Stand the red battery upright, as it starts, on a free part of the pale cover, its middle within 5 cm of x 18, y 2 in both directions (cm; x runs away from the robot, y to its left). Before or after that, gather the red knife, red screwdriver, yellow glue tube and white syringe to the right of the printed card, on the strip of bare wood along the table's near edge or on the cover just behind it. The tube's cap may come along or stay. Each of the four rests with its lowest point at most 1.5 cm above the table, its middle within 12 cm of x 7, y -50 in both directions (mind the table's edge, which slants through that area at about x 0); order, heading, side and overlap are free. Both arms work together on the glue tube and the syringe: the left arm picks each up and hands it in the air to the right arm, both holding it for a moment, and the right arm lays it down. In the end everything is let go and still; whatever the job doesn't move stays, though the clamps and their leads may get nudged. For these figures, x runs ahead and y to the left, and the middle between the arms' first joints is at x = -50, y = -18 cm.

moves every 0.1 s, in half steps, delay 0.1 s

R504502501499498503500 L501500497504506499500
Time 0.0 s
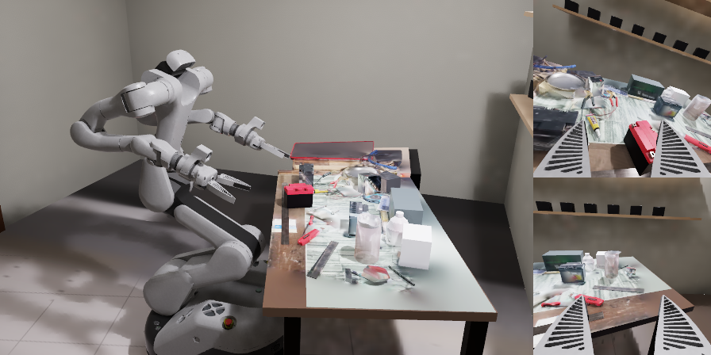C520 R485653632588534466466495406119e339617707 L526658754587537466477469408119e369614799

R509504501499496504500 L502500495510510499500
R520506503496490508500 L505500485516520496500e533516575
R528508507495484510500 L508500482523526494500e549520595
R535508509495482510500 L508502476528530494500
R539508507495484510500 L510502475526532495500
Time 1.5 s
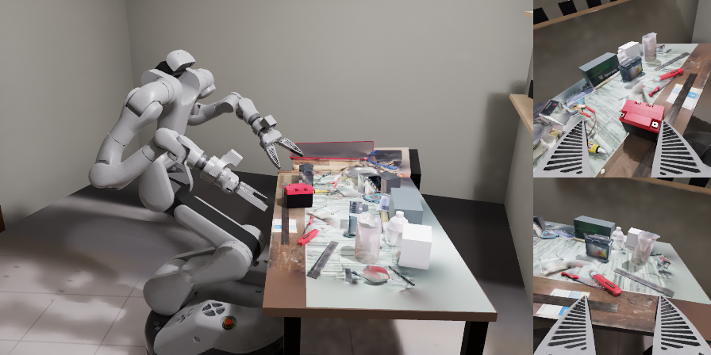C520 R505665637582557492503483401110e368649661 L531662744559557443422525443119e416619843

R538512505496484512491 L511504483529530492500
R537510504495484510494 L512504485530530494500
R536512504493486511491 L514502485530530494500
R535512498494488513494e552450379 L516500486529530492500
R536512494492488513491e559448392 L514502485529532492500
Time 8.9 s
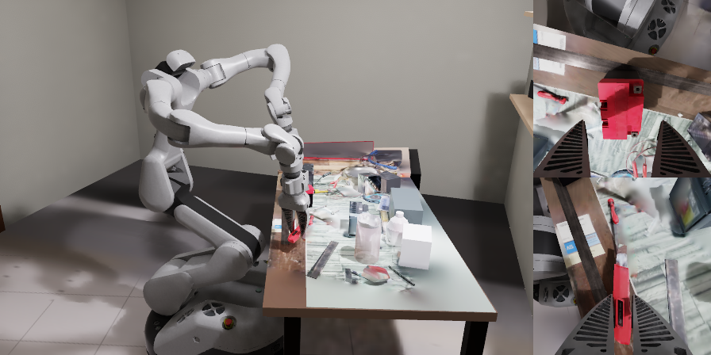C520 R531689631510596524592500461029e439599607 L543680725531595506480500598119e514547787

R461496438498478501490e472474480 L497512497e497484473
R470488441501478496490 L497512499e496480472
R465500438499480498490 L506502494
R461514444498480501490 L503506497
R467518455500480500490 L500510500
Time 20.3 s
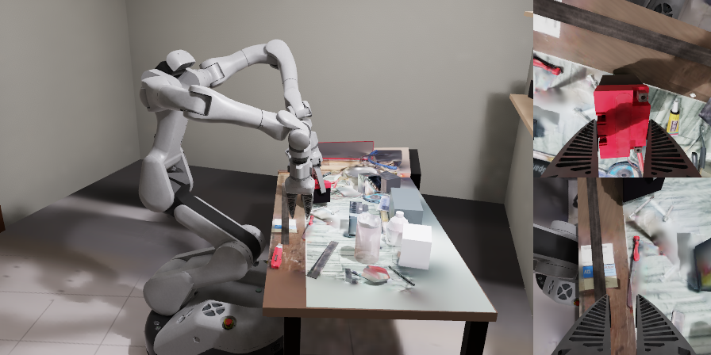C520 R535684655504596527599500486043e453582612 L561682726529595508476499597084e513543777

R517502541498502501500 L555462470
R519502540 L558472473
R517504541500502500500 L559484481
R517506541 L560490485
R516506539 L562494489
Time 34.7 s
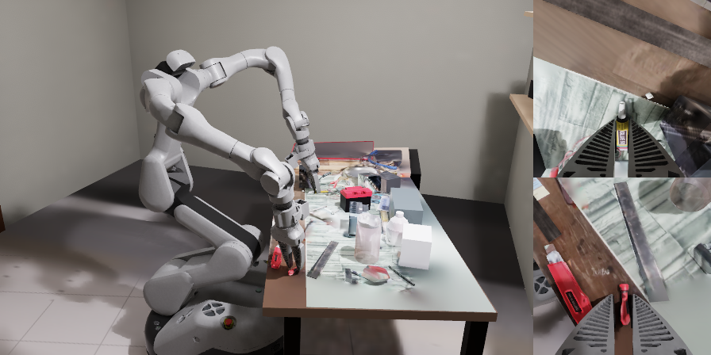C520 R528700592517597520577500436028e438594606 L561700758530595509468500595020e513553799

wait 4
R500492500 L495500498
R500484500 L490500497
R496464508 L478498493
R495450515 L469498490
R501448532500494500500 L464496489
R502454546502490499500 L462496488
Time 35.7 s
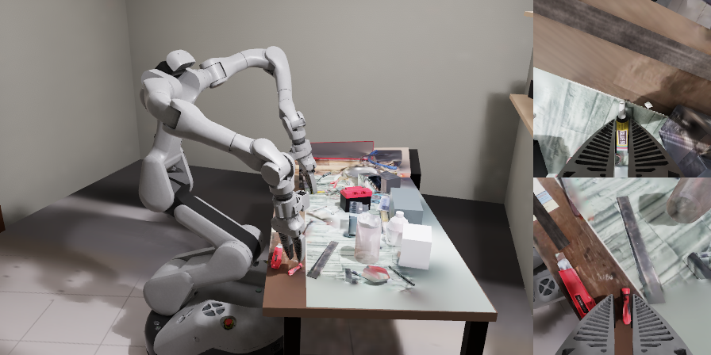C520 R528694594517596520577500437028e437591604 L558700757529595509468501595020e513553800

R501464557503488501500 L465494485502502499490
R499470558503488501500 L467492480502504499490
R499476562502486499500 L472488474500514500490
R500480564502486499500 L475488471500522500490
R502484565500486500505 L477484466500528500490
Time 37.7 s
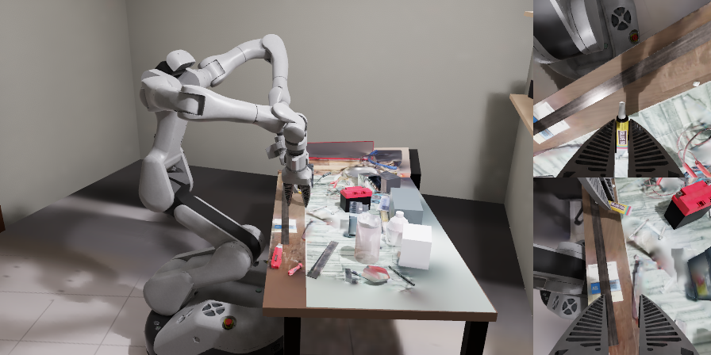C520 R533675661506593535598501480054e448581609 L538687725526595484553500585020e509539793

R502490576504484501500 L495480462499532498490
R500492577503484501500 L493482462500532500490
R498494571503484501500 L493482462502532499490
R496494561504486501500 L494482466502530499490
R496498537502492499500 L494488479500520500490
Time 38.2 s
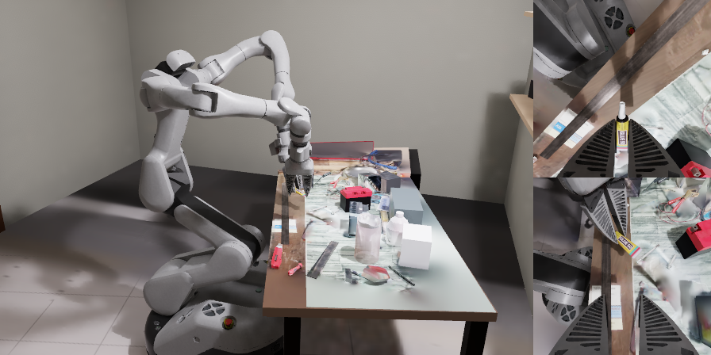C520 R534671679502592538600501494054e457580615 L535682715520595477576500565020e508535788

R494498532502490499500 L496488478499524498490
R495498534504488501500 L494488472499530498490
R499498526503490501500 L497490480502524499490
R499500520502492499500e512490510 L496492484502524499490
R499500520502490499500e510488509 L496490482500528500490e501502497
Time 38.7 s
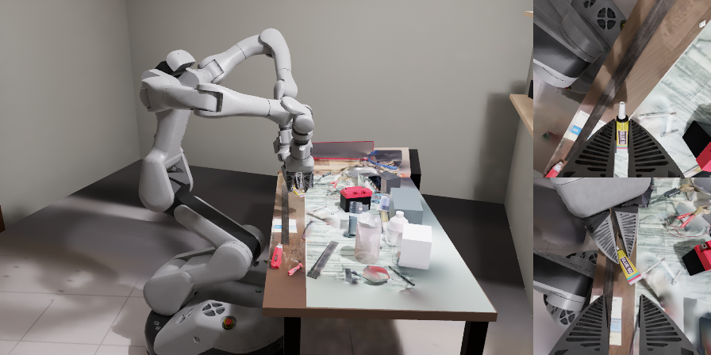C520 R534671687498592540600501502054e460581618 L534680710514595473588500547020e507533784

R502496516501490497500 L496490484500524500490e502502499
R499496515502490499500 L497496491500522500490
R497500510500490500500 L496498489500524500490
R497502510500492500500 L496496489500526500490
R496504508 L497498492500516500490
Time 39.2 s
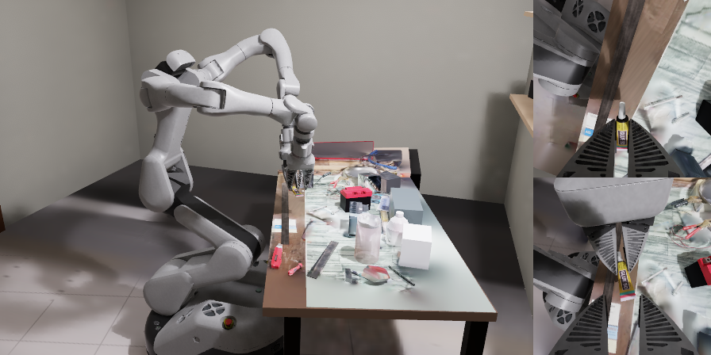C520 R534670691496591541599499510054e462579620 L533678706508595470597500525020e507532784

R496504506501494502500 L497498492501510502490
R496504508503494501500e507486508 L497496491500514500490
R497502510e506482504 L497498492502510499490
R505494502 L498498494
hold
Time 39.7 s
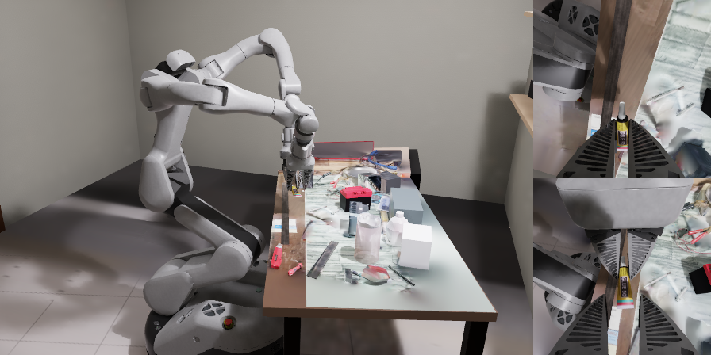C520 R533671692494590542599500514054e463578621 L533677705505595470599500516020e507532782

L495500498
L495500498
L497500497
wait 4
R501502502
R499506503
R498514507500498500500
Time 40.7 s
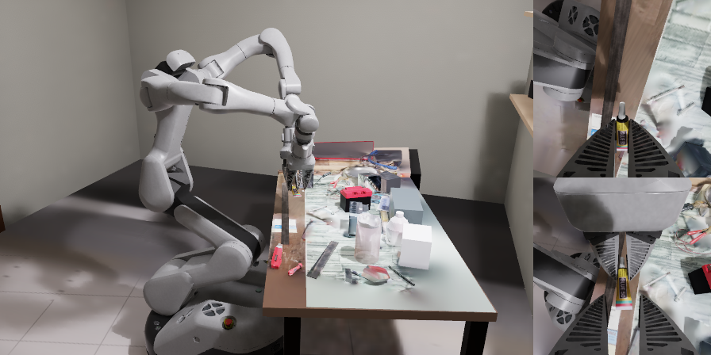C520 R534670692494590542599500514054e463578622 L532677705505595470599500515019e507532781

R497520510
R497524510
R498522507e506498506
R498518505e505494507
R503506508
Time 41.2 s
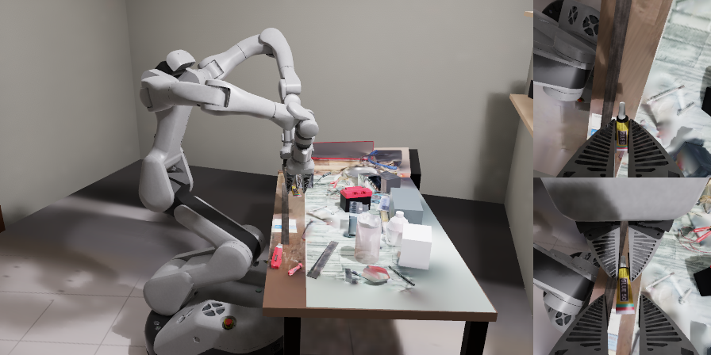C520 R533675694494590542599500515054e464579623 L532677704505595470599500515019e507532781

R503508508
R500510506
R496514508500498500500
R496514508
R497510503498500501460
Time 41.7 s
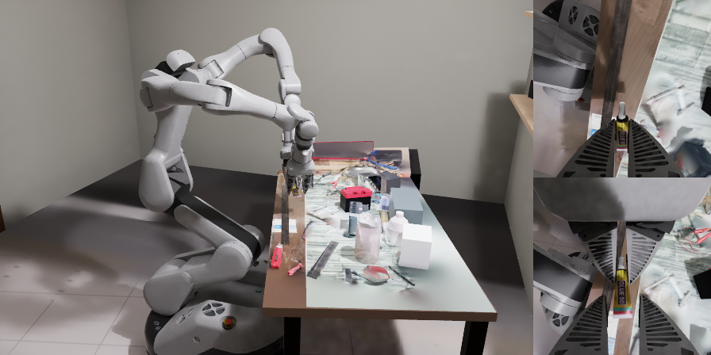C520 R534677696494590542599499515054e465579623 L532677704505595470599500515019e507532781

R498508501498500501460
R497506499500500500466
R497504499500500500474
R497504499500500500475
R498504501500500500475
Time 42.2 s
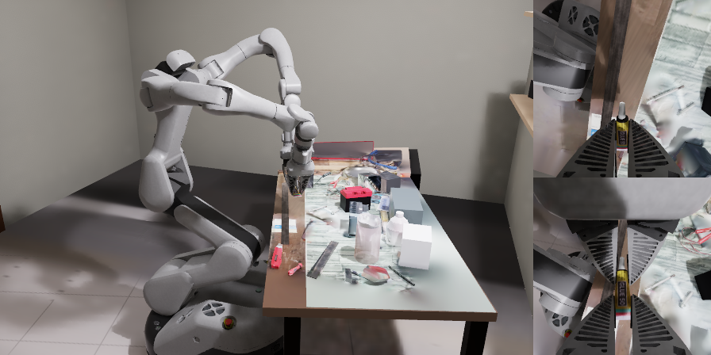C520 R533677696494591542599499516026e465579624 L533677705505595470599500515019e507532781

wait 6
L500500500498502501528
L500500500498502501528
L502500499499500498523
L503500503501500497505
hold
hold
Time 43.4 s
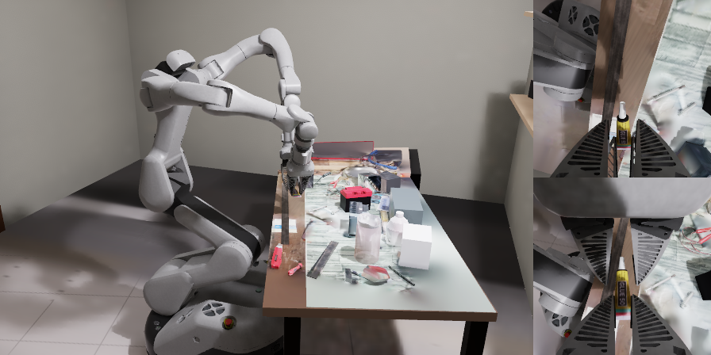C520 R533678696494591542599499516026e465579624 L532677705505595470599500515045e507532782

hold
R502500493 L499500503
R502500487 L500500506
R504498471 L500498513
R505500460 L500496517
R507500453 L499494520
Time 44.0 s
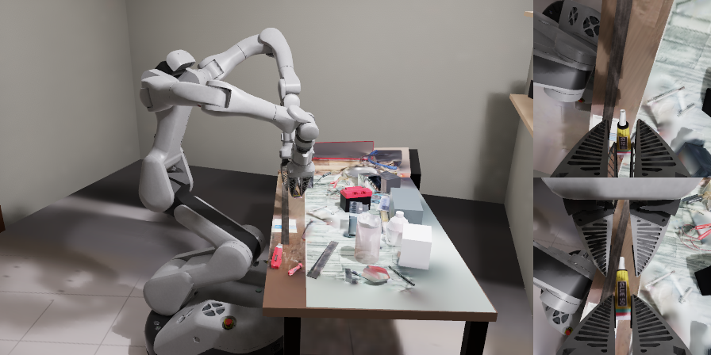C520 R534678692494591542599499515026e464580623 L532677706505595470599500515046e507532783

R506500451 L497494522
R507502449500504500490 L497494522
R505504447 L497494522
R505504447500508500490 L502496523
R505506447500510500490 L506496521
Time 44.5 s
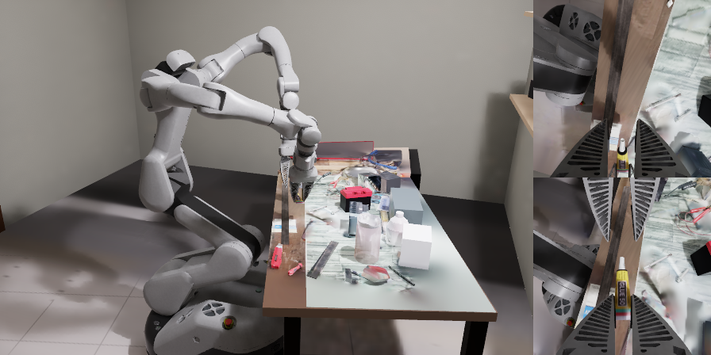C520 R535678681495591542599499514026e461581620 L531676711505595470599500515046e505531787

R505506447500510500490 L511498519500490500500
R505506447500510500490e484492485 L514502516501480502500
R503506448500512500490e484492485 L516504515501470502500
R512494451501512497490 L520506514500464500500
R509496448501510497490 L520510510500462500500
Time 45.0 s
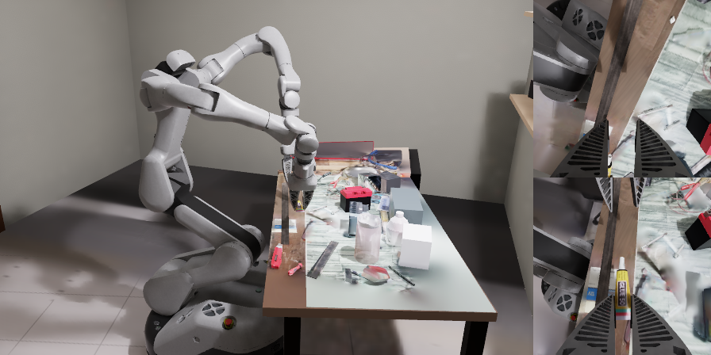C520 R535681667498591542600500503026e457581615 L535676716509595471595500531046e505531791

R507500449502510499490 L518510504501460502500
R503504450500510500490 L520510501501462502500
R501508451500512500490 L523510498500462500500e513520502
R503506448500512500490 L523512498500462500496e513522500
R505506447500512500490 L519516500499462503500
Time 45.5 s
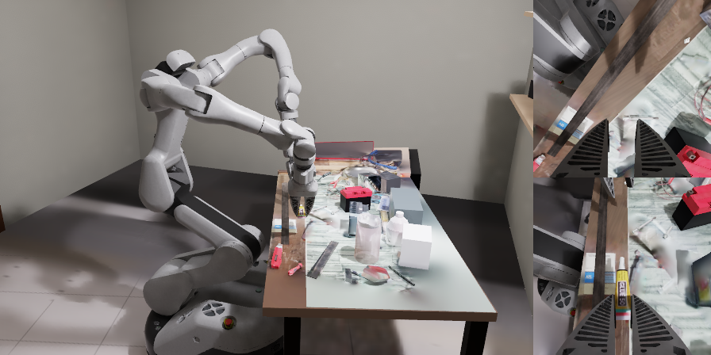C520 R537682654503591542600499494026e453582612 L540678717518596477578501562045e507534790

R501506451502510499490 L520514495500462500500
R500506451502510499490 L520512495500462500500
R501506449500510500490 L517512494501462502500
R501506451501510502490 L519514493501460502500
R501506451503510501490 L519514493502462499500
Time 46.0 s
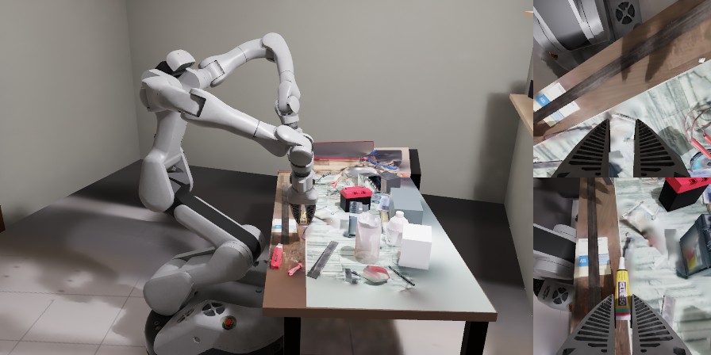C520 R537684640507591541599499484026e449584610 L545680716523596484551502586041e510538787

R502508453502512499490 L520516495502462499500
R505506454502512499490e495504498 L517516494501462502495e517528481
R507506453502510499490 L517516494501462502495e517530481
R508506452499510498490 L514518497501460502500
R505510456499510498490 L513518495501460502500
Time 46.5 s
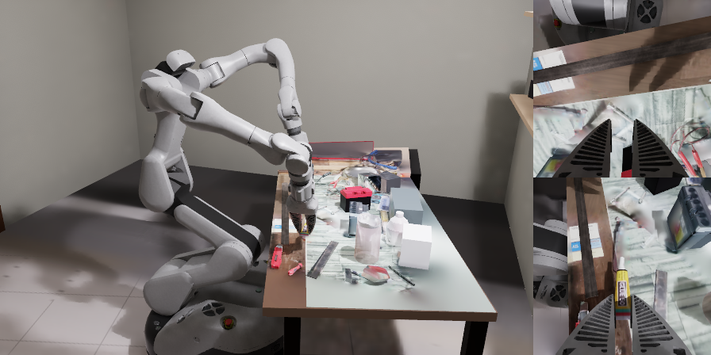C520 R538686627511591540597500475026e449587610 L550683714527596493519502598036e513543781

R505512454502510499490 L515520495501462502500
R505514454502510499490 L514520497503462501500
R505520460502512499490 L511520496503460501500
R507520466502512499490 L511520494503462501500
R504512482502508499490 L506516498501478502500
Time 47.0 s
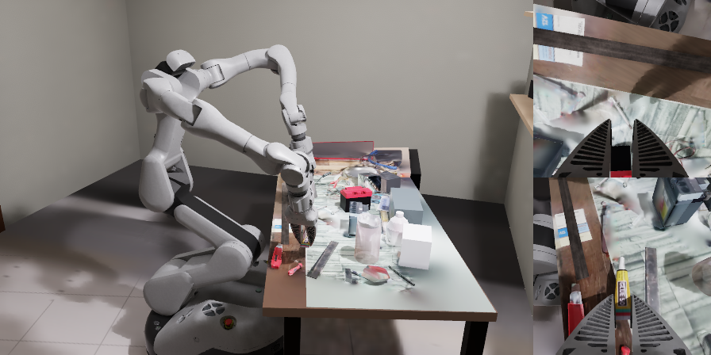C520 R538691615515591539594500465026e449592611 L553686712526596503483501599036e515548773

R504512488501506497490 L504516499500478500500
R507514485 L506518498500470500500
R506512487502504499490 L504516499503476501500
R505514496 L501516502503476501500
R504512501e508514512 L502516499501472502500
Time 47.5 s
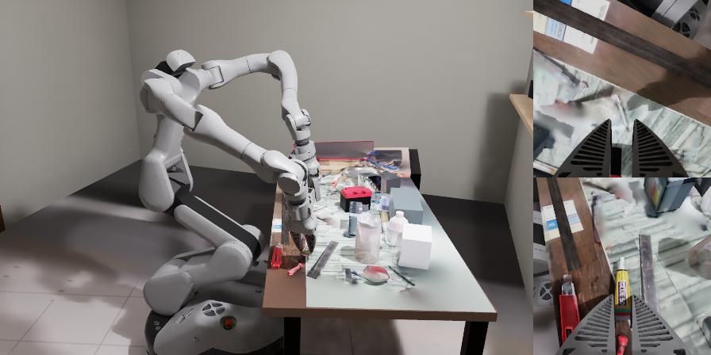C520 R538695610517591538592500460026e450597613 L555689712525596509462501592036e516553767

R504512501e505510509 L500518500501476502500
R508506499 L498516501501480502500
R514500503e505510507 L496516501501482502500e497506473
R503508503 L499514503501484502500e494504472
R503504503e499510503 L505504496501490497500
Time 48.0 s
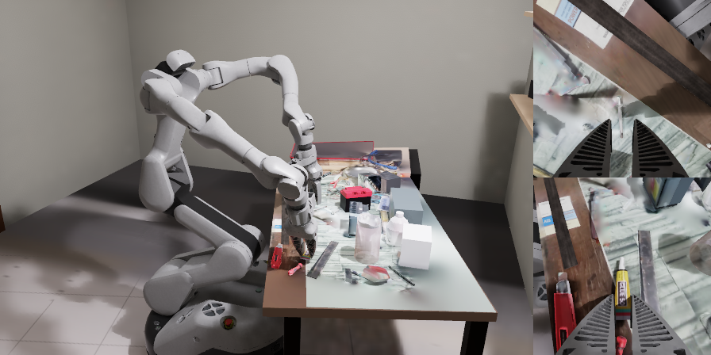C520 R539698609517591538591500460026e453601617 L555693712520597514445499583036e516557762

R502506506e496506499 L505506496
R506502506e499510504 L499512498
R506502504 L498510501
L498506501
Re496498495
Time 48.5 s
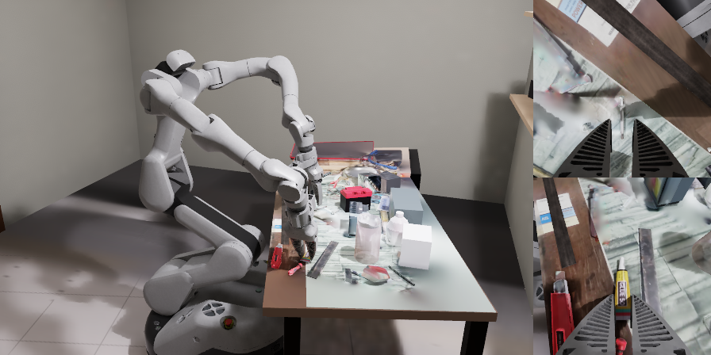C520 R539700609517591538592500460026e453603618 L555694711521597515442500582036e516558760

R504496505e495492491
R504496505e494490489
R503496503e494490489
Re492490488
Re491490486
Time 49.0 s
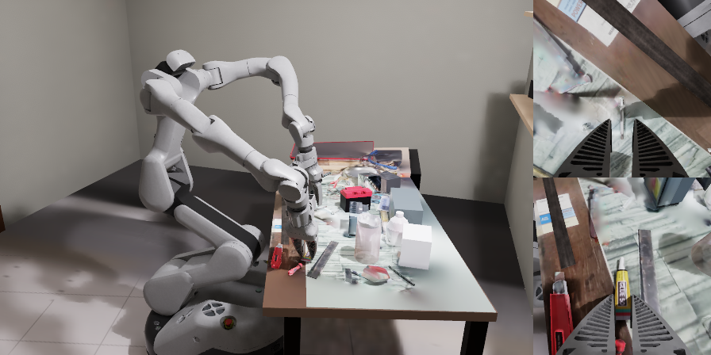C520 R539700610517591538592499460026e454604619 L555694712521597515442500582036e516558759

Re492490488
Re492490488
Re492488488
Re492488488
R500500500500500500516 L499506498
R500500500500500500516 L499512498
R500500500500500500515 L499516498
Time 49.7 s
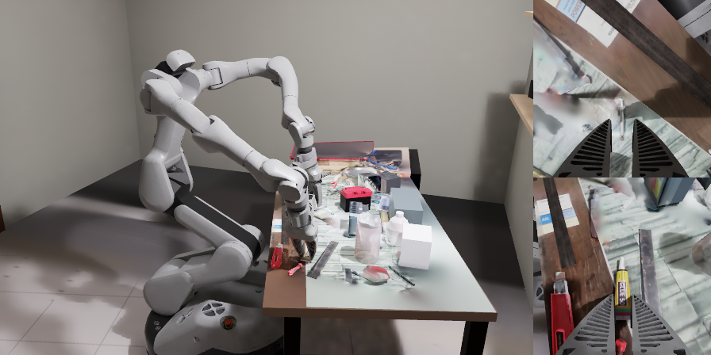C520 R539700610517591539592500460032e454604619 L555695711521597515442500582036e516559759

R502500499 L501516497
L502510499
R501500502 L502508499
L501508497
L503510497
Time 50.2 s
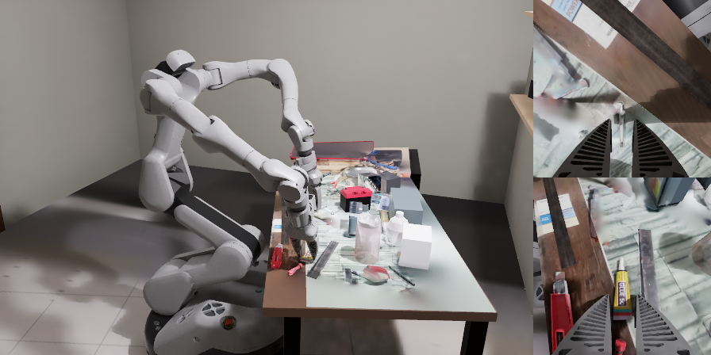C520 R539700610517591539592500460040e454605620 L555699711521597515442500581036e516561758

L504508499
L504506499
L506504498
L506504500
L506504500
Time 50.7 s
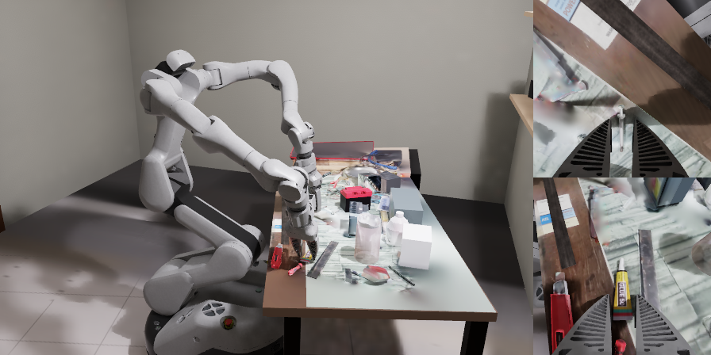C520 R539700610517591539592500460040e454605620 L554701711520597515442499581036e516562757

L506502498
L504502501500500500465e498494494
L504500501500500500465
L502498499500500500483
L502498499500500500493
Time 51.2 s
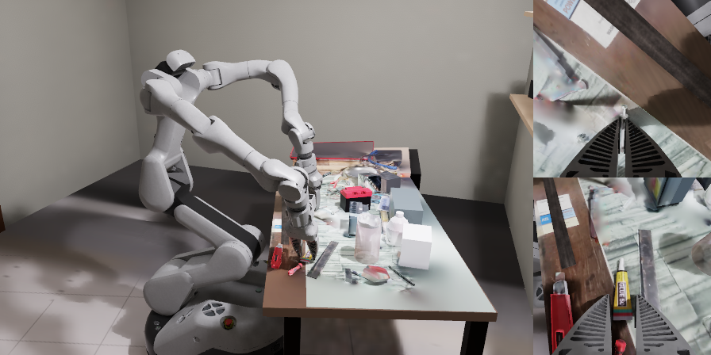C520 R539700610517591539592500460040e454605620 L555701711521597515441500581008e516562757

L502498499500500500493
L502498499500502500493
hold
hold
hold
hold
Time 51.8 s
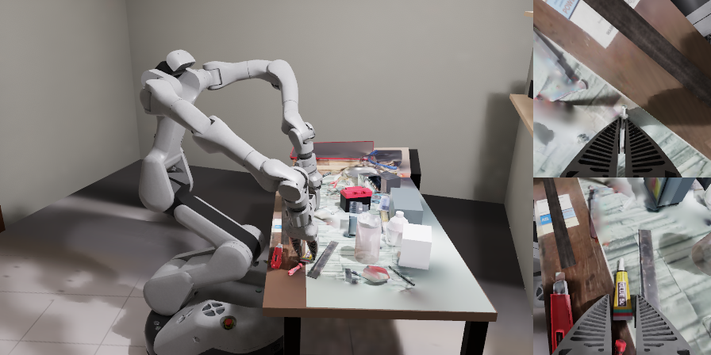C520 R539700610517591539592500460040e454604619 L555701711520597515442499581008e516562756

R500492500 L502496499
R500484500 L500494500
R501464504 L500490500
R501450504e474396446 L500484500
R503434520499498498500 L496480501500504500493
R503440533499496498500 L494478500500510500493
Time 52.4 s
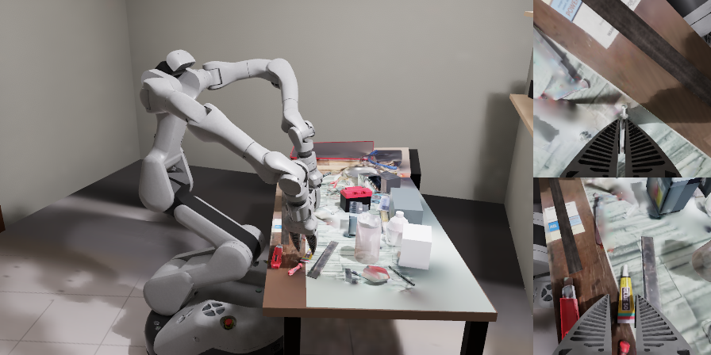C520 R538694613516591539592501461040e451592613 L555699710521597515443500582008e516560757

R501454544499494498500 L494478500500522500493
R500462547499492498500 L494480500500532500493
R499468551499492498500 L492480496498536501493
R499472551499492498500 L492478494497538499493
R497476552500492500500 L492478496499538498493
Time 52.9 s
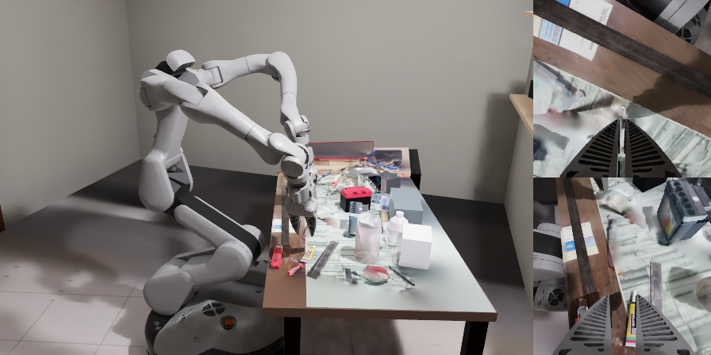C520 R538685626514590541595500468040e449578609 L552694710524597509464500593008e515554762

R495480553498492501500 L490480495500536500493
R496484554498490501500 L488482496500536500493
R497484556498490501500e503484501 L488482496500538500493
R497486556497492499500 L487482494498538501493
R497486556500492500500 L487482494497538499493
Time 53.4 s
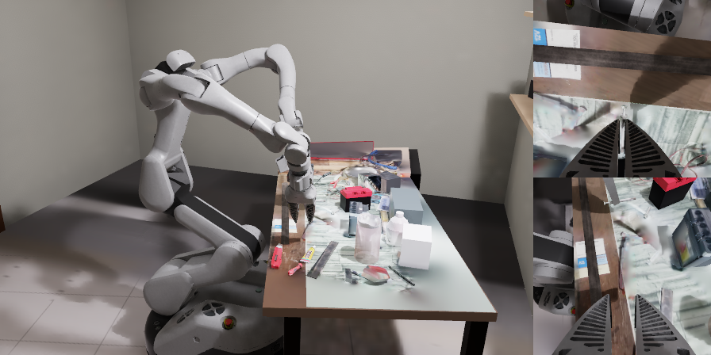C520 R537681641510591541597500477040e450572610 L549690709525597501498500600008e514547767

R497484556500490500500 L486482497499538498493
R498484560499490498500 L486482497500538500493
R499484562499492498500 L485484495500538500493e497490529
R501482561500492500500 L485484495500536500493e497492529
R501482561500492500500 L482488498498536501493
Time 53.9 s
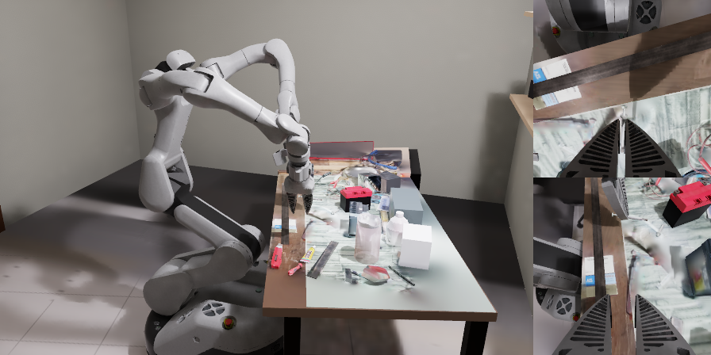C520 R535678656506591542599500485040e452568612 L546687708525597492533500595008e513542773

R499484562500490500500 L484486497498538501493
R499484562500490500500e512498510 L484486497500536500493
R499486562499492498500e512500509 L486486497500536500493
R489496557500492500500 L486486497500538500493
R491494558500490500500 L487484498500538500493
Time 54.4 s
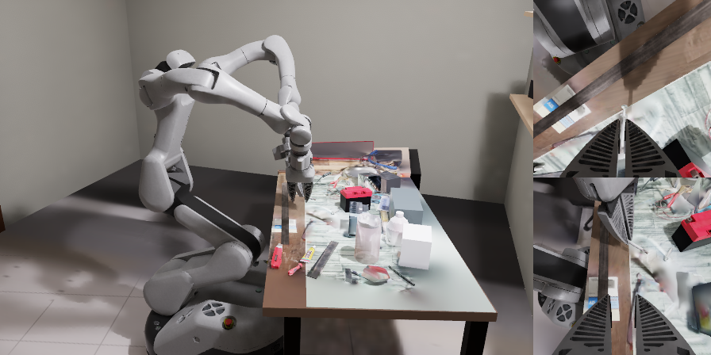C520 R535674672503590543600499494040e456566616 L541684707520597483563500578008e511539776

R495490557498490501500 L487484498500536500493
R495490553498490501500 L489486498500534500493
R499490532 L493492498499520498493
R499492528500494500500 L493492498499522498493e500500513
R497492529500494500500 L490490497500530500493
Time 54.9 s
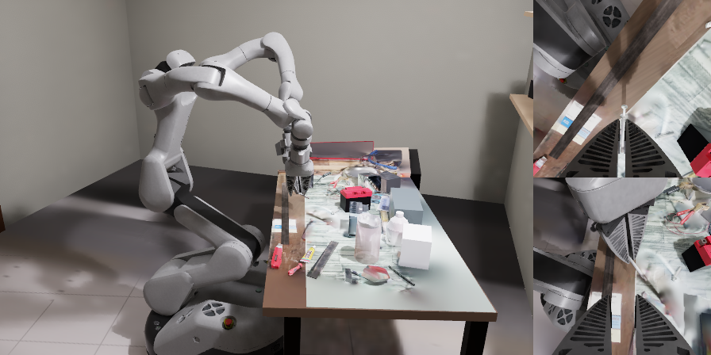C520 R534673684500591542600499502040e460564620 L538681706515596478582500557008e510536778

R500494523500494500500 L489492500501520502493
R499494520501494502500e508510506 L491492499500520500493
R499494520503492501500e508512506 L492490494499526498493
R496502512500494500500 L490490495500524500493
R498502511500494500500 L492490496500522500493
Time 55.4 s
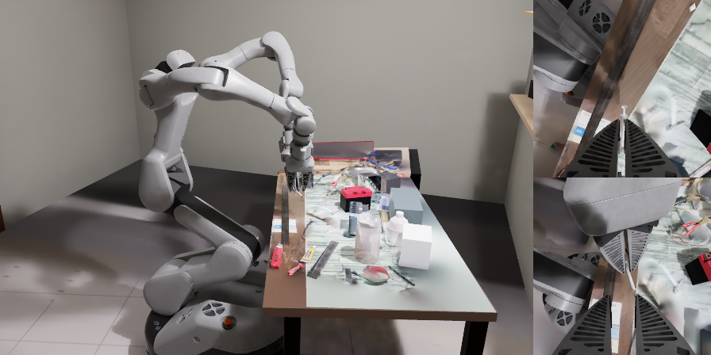C520 R534671689497590543600500508040e462565622 L535680706510597476592500539008e509535780

R498500511500494500500 L494490496499524498493
R500498511500494500500 L492492496499524498493e500502513
R500498506 L493494498498514501493e501504510
R500500506500496500500 L492498501499510503493
R499500509 L493496498500514500493
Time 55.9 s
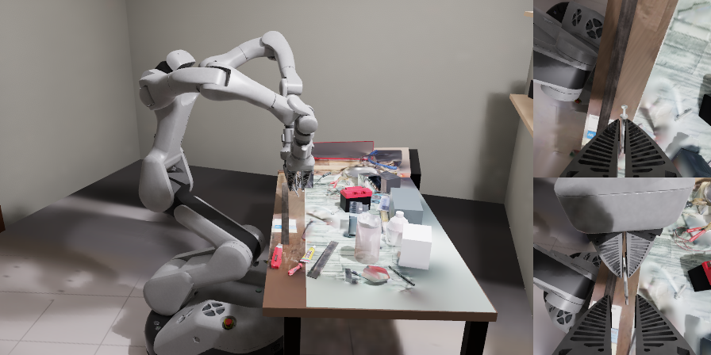C520 R533671692495591542599500513040e464566624 L533678705505596474598500520008e509535781

R499498509500496500500 L497494497500510500493
L497496497
L501498497
L503498497
L503498497
